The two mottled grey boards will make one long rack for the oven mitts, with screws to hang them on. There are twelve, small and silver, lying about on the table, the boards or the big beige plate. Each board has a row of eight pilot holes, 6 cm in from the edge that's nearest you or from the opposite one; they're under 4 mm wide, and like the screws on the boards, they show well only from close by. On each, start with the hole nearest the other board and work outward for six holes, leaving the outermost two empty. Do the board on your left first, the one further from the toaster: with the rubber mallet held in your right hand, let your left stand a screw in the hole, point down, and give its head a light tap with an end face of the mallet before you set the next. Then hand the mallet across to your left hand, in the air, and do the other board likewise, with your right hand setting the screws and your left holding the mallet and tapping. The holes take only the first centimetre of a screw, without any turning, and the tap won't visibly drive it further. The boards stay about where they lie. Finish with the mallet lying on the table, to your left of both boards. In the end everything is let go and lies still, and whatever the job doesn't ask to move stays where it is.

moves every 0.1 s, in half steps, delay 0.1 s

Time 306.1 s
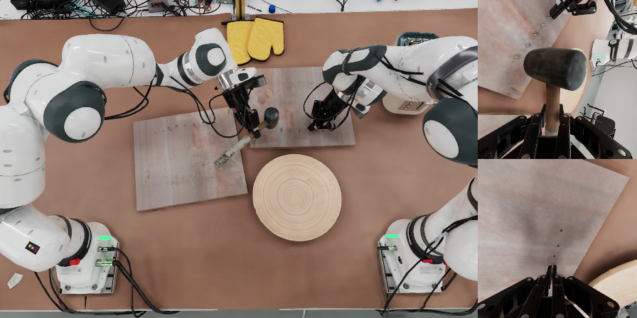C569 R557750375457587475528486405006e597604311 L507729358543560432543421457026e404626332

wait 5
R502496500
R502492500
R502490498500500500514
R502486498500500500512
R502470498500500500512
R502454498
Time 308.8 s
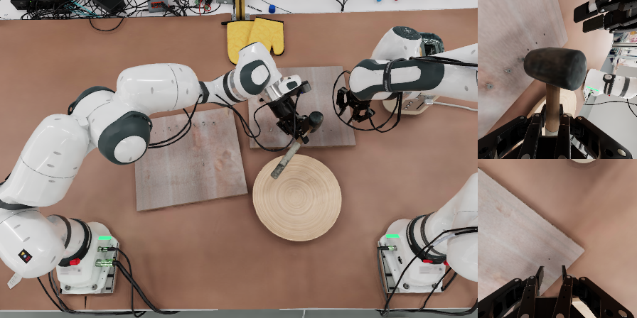C569 R584735377487598486566498425038e620592298 L548734355553560440553422468026e422648330

R496488488 L506488506
R496488488 L506490504
R498490492 L504492502
R498494496 L502496502
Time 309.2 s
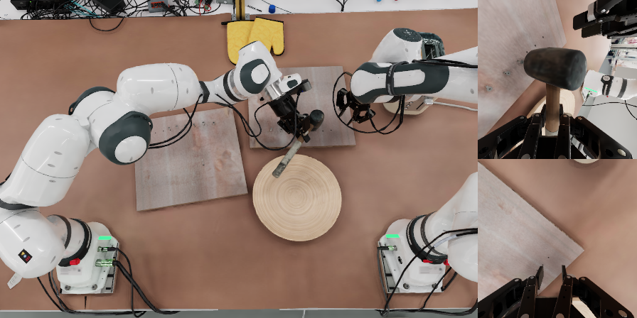C569 R584734375486598487568500427038e622592297 L549733356554559440552421469026e422649330

hold
hold
R502504504
R502506504
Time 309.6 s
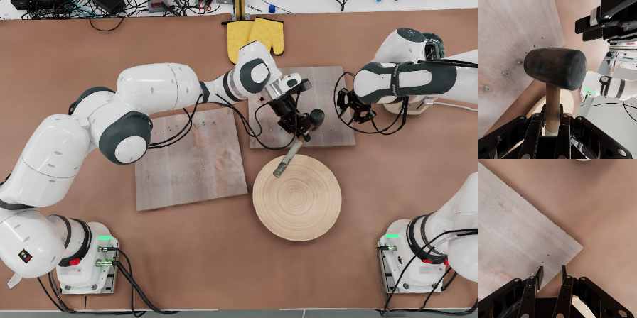C569 R583733375485598487567501426038e624591296 L549733356555559440552420470026e422649330

R502506504
R502506504
R502506504
R502506504
R502506504
R502506504 L498544498
R500504504 L498588500504502498490
R500502504 L498586498
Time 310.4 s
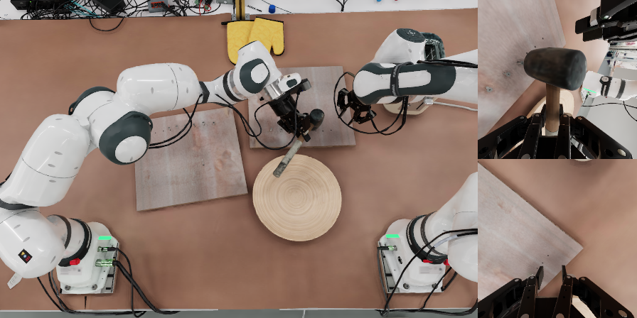C569 R584733375485598487567500426038e624591296 L548735357555559441552421469026e423650330

R498500504 L500570498
R498498504 L506502496
R498498504 L506448502
R488488494504496498500 L490430512
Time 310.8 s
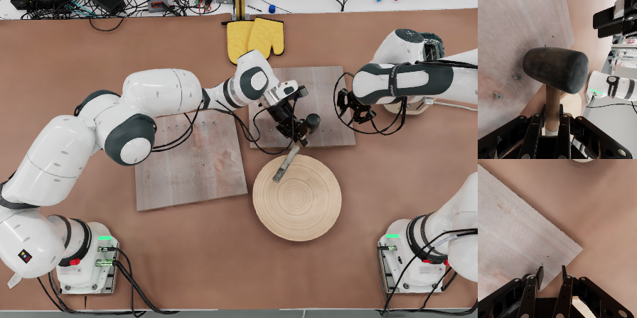C569 R584733375486598487567500426038e623591297 L548741356555559441550420468026e423652331

R478480484506492494500 L472418518
R454468466512484488500 L440404531
R430454445518476486500 L410398539496500508490
R403442427524468486500 L384386549496500508490
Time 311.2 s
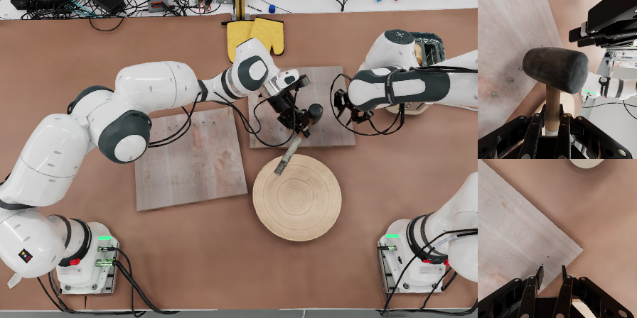C569 R580732374496600492572497431038e623591295 L546728362557559442549420466026e420646331

R387438411528464486500 L372378551496500508490
R377442405532460488500 L368374549496500508490
R373450407534458486500 L368374545496502508490
R367462415538456486500 L372378543496502508490
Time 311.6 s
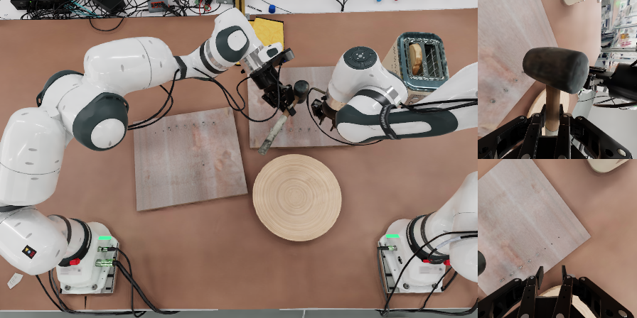C569 R560725363507599509584499446038e625590289 L531709374557558442549419467026e410634333

R361474423540454484500 L376382543496502508490
R351486435542454484500 L376392539498500508490
R340496449542454484500 L372400535498500510490
R332512464542456484500 L360426517498500510490
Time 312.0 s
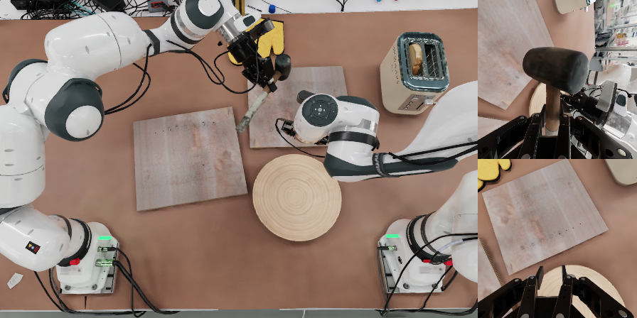C569 R537721350508594533595503468038e619590286 L514691383557558442548419467026e401624332

R326524476542458484500 L346450503498500510490
R322536486544460486500 L330480480498500510490
R320542492544462488500 L316500464498502510490
R318548498542464492500 L314512452498502508490
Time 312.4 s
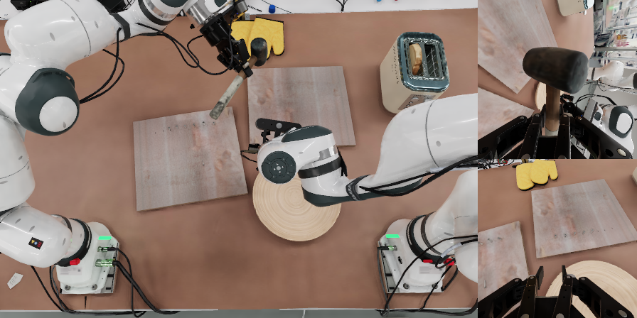C569 R511724344502584554600503492038e601595287 L494684387557558442550419468026e392615329

R318548502542466494500 L316514446500502508490
R326548508540468498500e364586507 L342512447500502506490
R332548512538470500500e374592505 L366508449500502506490
R348546515534474500500 L410504455500504506490
